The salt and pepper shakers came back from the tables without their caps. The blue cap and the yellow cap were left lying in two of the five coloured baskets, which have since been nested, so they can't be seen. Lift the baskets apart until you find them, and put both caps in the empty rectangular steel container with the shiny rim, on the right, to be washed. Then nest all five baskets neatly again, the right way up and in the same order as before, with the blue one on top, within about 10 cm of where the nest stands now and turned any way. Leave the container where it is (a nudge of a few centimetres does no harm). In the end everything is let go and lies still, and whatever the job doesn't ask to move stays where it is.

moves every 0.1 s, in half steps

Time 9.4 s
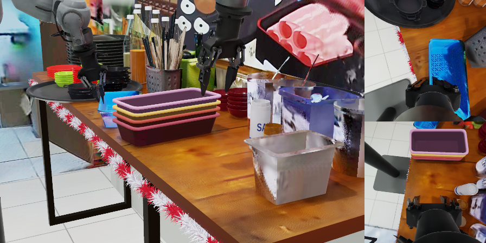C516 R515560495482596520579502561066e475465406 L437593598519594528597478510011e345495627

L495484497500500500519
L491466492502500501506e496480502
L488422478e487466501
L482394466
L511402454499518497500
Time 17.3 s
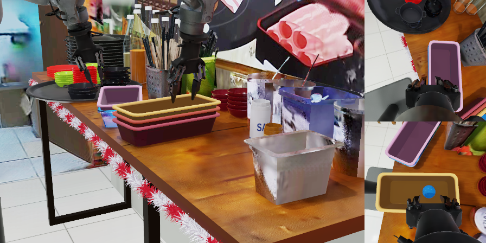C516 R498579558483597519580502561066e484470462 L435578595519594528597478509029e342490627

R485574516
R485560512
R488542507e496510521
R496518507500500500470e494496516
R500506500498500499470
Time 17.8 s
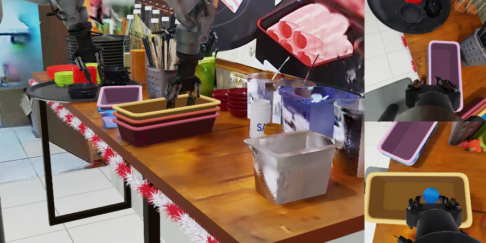C516 R495592560482597518580503561057e484476467 L435578595519594528597478509029e342490627

R502498504501500498480
R503498502501500498488
R501478498500500500488
R503458495500500500488
R511412491
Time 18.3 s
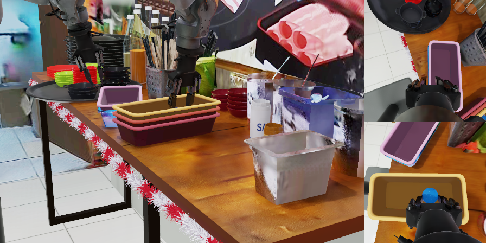C516 R495586559482597517579503561050e484472465 L435578595519594528597478509029e342490627

R515376484
R538382453503502495490e489410440
R556408419504504491490e488418417
R571454382501508488490
R574480374501508488490
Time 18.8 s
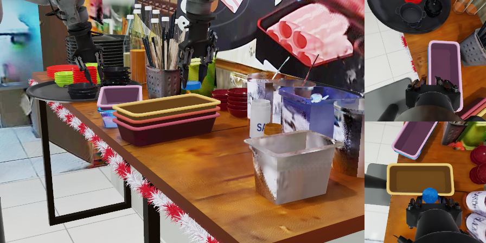C516 R506566542489598519581498559050e482456448 L435578595519594528597478509029e342490627

R571496367499508490490 L502488494
R572496370502508489490 L502476487
R572496370502510489490 L534480470501524498500
R571498367501510491490e476490402 L565492457500548500500
R569500371502508489490e473494407 L582498449500556500500
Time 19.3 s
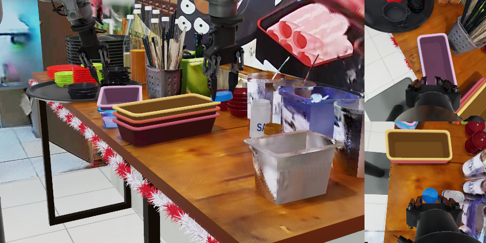C516 R523566510499598519584491554050e478454424 L442575586524594523597478487029e349489627

R570500369501510488490 L588496450501556498500
R567500369499510490490 L589498449501556498500
R569500371502510489490 L591500450500556500500
R569502371502510489490 L591502450500556500500
R570502369502510489490 L590502451501556498500
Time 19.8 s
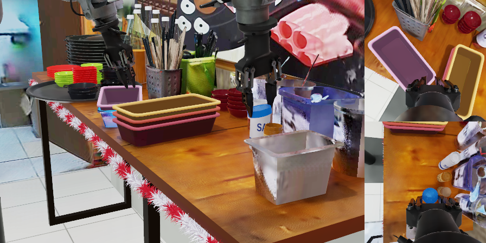C516 R540567478510598518586482548050e471456404 L461575570533594507575478438029e367489626

R563502379501508491490 L581502458501550498500
R561502387501508491490 L573504462500544500500
R543502421500506493490e478528457 L553504478500530500500
R528502447501506496490e485522468 L535502490501518498500
R510500481 L517502499501508498500
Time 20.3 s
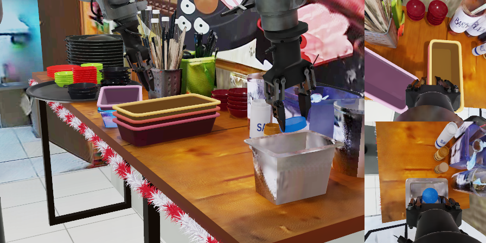C516 R551567457516597518587478544050e466461394 L473575562534594496553477418029e379489623

R504500493 L506502502
L502502504
L501502503
L501502503
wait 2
R505520503 L504512501
R511542505 L507524500
R516590513 L509538497
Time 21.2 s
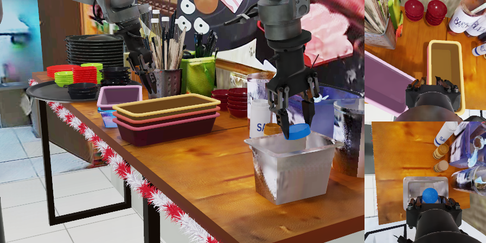C516 R554572458518597519587476543050e468463396 L475578562535594496552477418029e380490622

R524622518 L512544496
R514620514 L509536497
R511600509 L506526499
R508564510 L503514499500498500471
R503544507 L500508500501498503471
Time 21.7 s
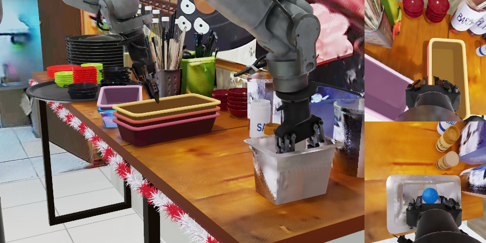C516 R558594461517597518587477543050e477470407 L477584562535594497553477418020e383492621

R501522506500500500514 L499504497501500503481
R499512504500500500511 L499504497500500500492
R496486499500500500508 L497484498500500500492
R491466496 L497466498500500500492
R486422486 L496420499
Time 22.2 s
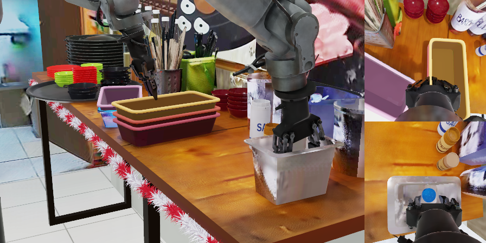C516 R557593461517597518587477544060e477470407 L476582562533594497554479418009e383491621

R478392478 L493384500
R478368478 L453412505499480497492
R476364479 L411460511499460497492
R455390518504496505506 L372502509499454502492
R434420557504492512506e483484486 L367510508500452500492
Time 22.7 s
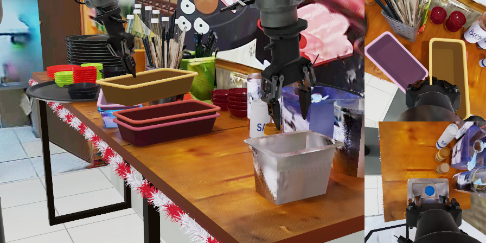C516 R549566457514597518587479544061e465461393 L462566566534594506573478435009e370486625

R415458588504486519500e506484516 L376516521499446502492
R413480606504484519500 L388516531499442502492
R409496605500484522500 L411514561500440500492
R406498606499482523500 L423514581500442500492
R414498597498484521500 L450512597500444500492
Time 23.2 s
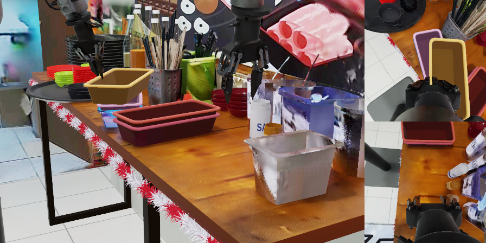C516 R526560483492597521583495555065e470456402 L438570583525594524597478486009e348488627

R420498588500486519500 L471510598500448500492
R442500562501488513500 L490506577500462500492
R465502539500492507500 L497502551500476500492
R482502517 L502500523498490499492
R490502508 L502500508
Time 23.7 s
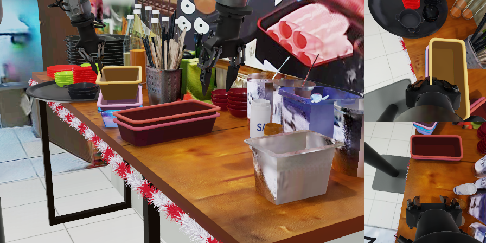C516 R516559495483596521579501561065e474454410 L437572597519594529597478510009e341488627

R494502501
R494502501
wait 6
L499516502
L499530502
L494548501
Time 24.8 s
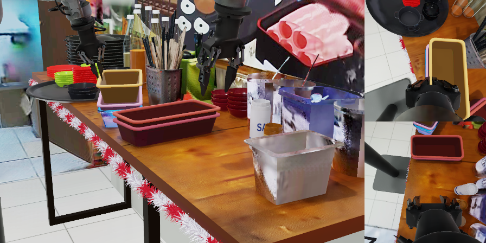C516 R515560495482596520579502561065e474454410 L437575598519594528597477510009e341489627

L497556501
L496546499
L497532501
L502516501502500501522
L500508500502500501522
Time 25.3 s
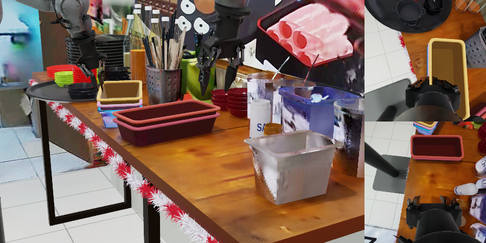C516 R515560495482596520579502561065e474454410 L437584598519594528597478510011e343491627

L496482495500500500519
L491464489500500500506
L510440471500512500500
L525432454500526500500
L562454443501546498500
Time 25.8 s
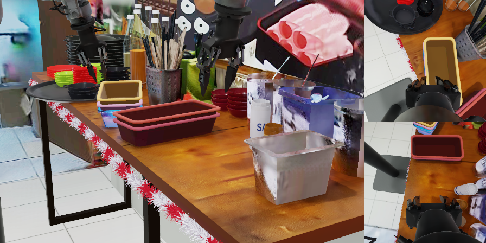C516 R515560495482596520579502561065e474454410 L440573590522594526598478497029e346489627

L584484435501560498500
L594504435500564500500
L596508439500564500500
L595516440500562500500
L594522442500562500500
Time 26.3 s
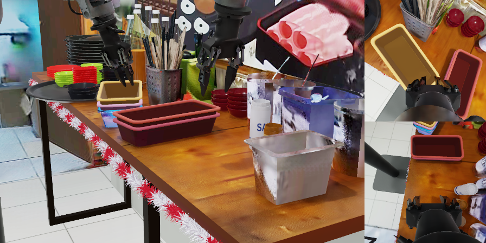C516 R515560495482596520579502561065e474454410 L460574571533594508578477442029e365489626

L585528448502558501500
L579530454502552501500
L554524469500536500500
L534516484500520500500
L515510496502508501500
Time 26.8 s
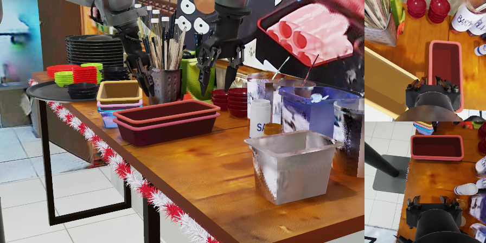C516 R515560495482596520579502561065e474454410 L473579562534594496554477419029e379490622

L504504498
hold
hold
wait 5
L506512499
L509524497
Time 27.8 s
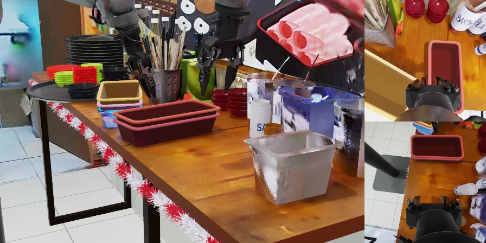C516 R515560495482596520579502561065e474454410 L474580562534594497553478418029e380490622

L511538498
L514544497
L512536501
L509526501
L505514503500500500471
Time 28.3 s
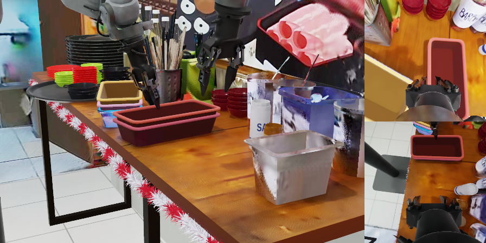C516 R515560495482596520579502561065e474454410 L477588561534594497553478418024e384493620

L502508501500500500471
L502504501500500500481e506486499
L502502501500500500492e506486499
L501482503500500500492
L499464504500500500492
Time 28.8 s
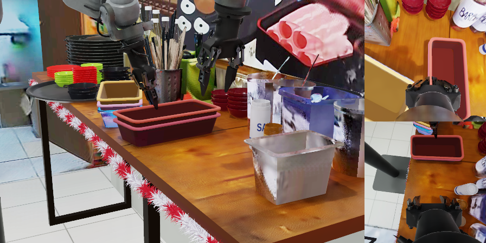C516 R515560495482596520579502561065e474454410 L477588561534594497553478418009e385492620

L499416502
L499380502
L463394505499482497492
L420430512499464497492
L378472510500454500492e409514526
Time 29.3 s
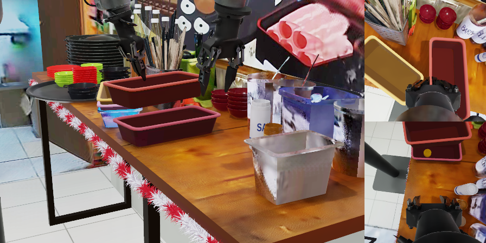C516 R515560495482596520579502561065e474454410 L466567564534594504568479430009e374484624

L368486511498450499492e404522522
L372498519497446501492
L387498533498442499492
L407500561498440499492
L418502585500438500492
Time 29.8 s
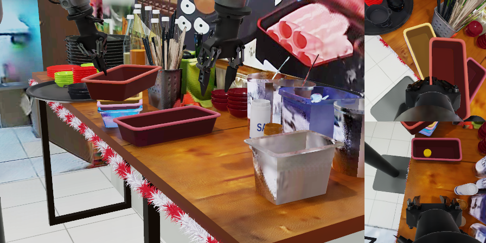C516 R515560495482596520579502561065e474454410 L441566577527594520594478475009e352487627

L450504601500440500492
L472504604500446500492
L490502584500462500492
L499500557500476500492
L502498526500488500492
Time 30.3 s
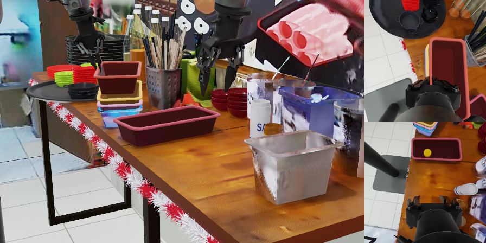C516 R515560495482596520579502561065e474454410 L436568596519594528597478508009e341487627

L502498511
L502498504
L502498504
L503498502
L503496502
L503498502
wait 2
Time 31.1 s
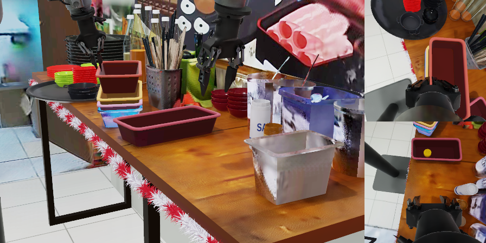C516 R515560495482596520579502561065e474454411 L437567597518594529597478510009e341487627

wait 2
R490508515
R477516531
R450534565
R430548591
R413558606497496501500
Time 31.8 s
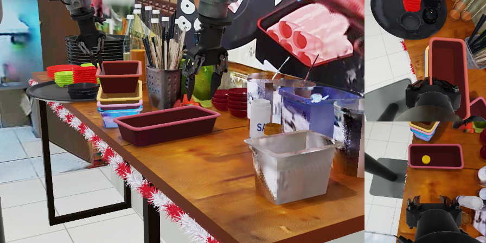C516 R508565507483596521580501559065e477455417 L437567597518594529597478510009e341487627

R410560606
R409560608
R410560606
R417556601497496501500
R420552596e511516613
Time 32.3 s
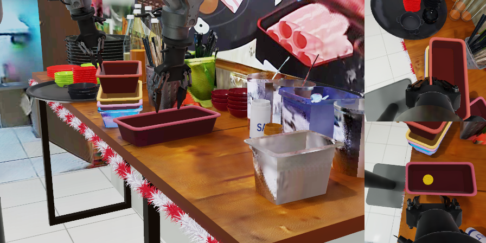C516 R486580536483597520580501560065e484461441 L437567597518594529597478510009e341487627

R444538571e501500592
R466526540
R489512517
R497504505
hold
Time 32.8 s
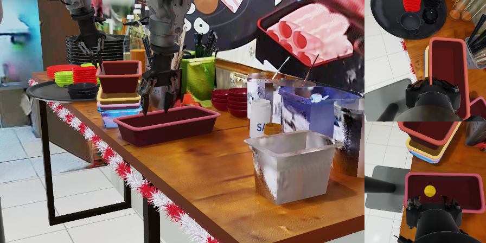C516 R479585544483597519579502561065e484461452 L437567597518594529597478510009e341487627

hold
hold
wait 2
R497522505
R493542510
R487564513e501522546
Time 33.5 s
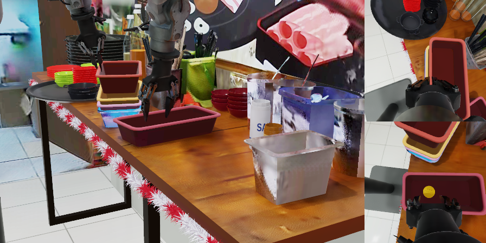C516 R479590545483597520580501560065e484464455 L437567597518594529597478510009e341487627

R485576516e500528555
R490562508
R491544503
R496520502499500502467
R497510501499500502467
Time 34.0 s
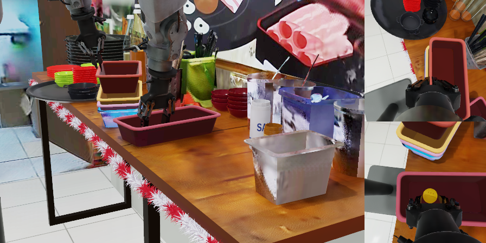C516 R478600547483597519580502560051e484469462 L437567597518594529597478510009e341487627

R500502500500500500477e496488514
R498502499500498500488e493484514
R502484494498498499488
R503464492498500499488
R510418492
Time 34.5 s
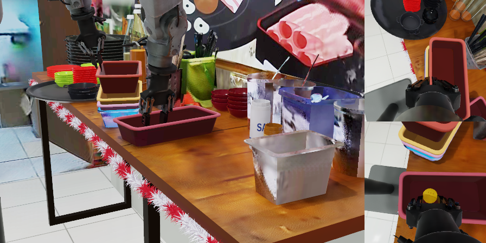C516 R477596546483597517579503561046e483463462 L437567597518594529597478510009e341487627

R512384489
R524362485
R527362477e464398450
R554396447501504498490e465418444
R579434418497504498490
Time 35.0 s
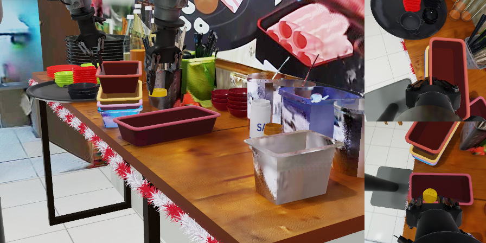C516 R484568538482597517579504561046e477445450 L437567597518594529597478510009e342487627

R594472394493508500490
R597488394494510501490
R596496391494510501490 L502498482500510500492
R595498390494508501490 L505496463500518500492
R593498392496508499490 L521492425500538500492
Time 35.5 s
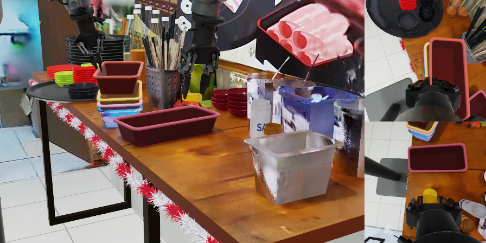C516 R504566514482598512582508557046e476443437 L437567594519594528598479504009e342487627

R595498390496510499490 L536490399501554498492
R595498390494510501490 L557492396499562497492
R595500390493510500490 L572496406498562499492
R593504392493508500490 L589504432500560500492
R590504389494508501490e511534476 L598508450500560500492
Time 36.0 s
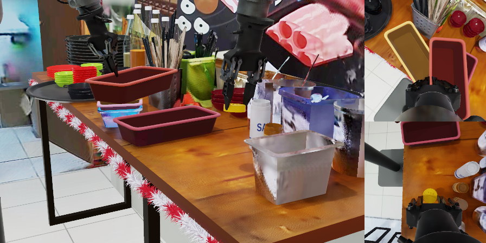C516 R528566484482598507585513550046e477448428 L453567567532594511582478447009e363486626

R593506389493508500490e513538480 L614512470500558500492
R592506390494508501490 L625514477500556500492
R583506399494508501490 L608526490503542499492
R580506402493508500490 L584536496503532499492
R555506431496506499490 L542542502502516501492e532528488
